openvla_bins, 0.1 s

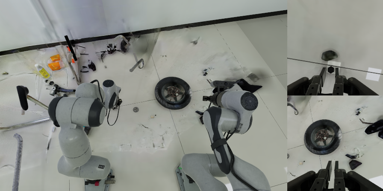R 379 18 982, -3 -1 100, 100 5 3, 10. L -232 99 1354, -2 49 87, 92 -33 21, 24. Camera 1256, 2 -48 -88

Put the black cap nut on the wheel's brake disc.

128 128 128 128 128 128 29 128 128 128 128 128 128 70
